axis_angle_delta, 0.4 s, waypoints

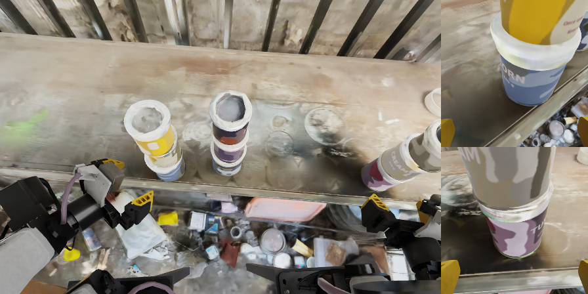R 155 -370 61, 91 -15 -39, -18 -98 -3, 94. L 231 190 50, 65 -64 -41, -69 -72 3, 94. Camera 70 16 571, 41 -4 -91, -5 -100 2

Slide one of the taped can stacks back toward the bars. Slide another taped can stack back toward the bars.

right position: 0.7 0.1 -0.5; rotation: -0.22 -0.64 0.74 4.0
left position: 0.1 -1.3 0.6; rotation: -0.46 -0.64 -0.61 5.2
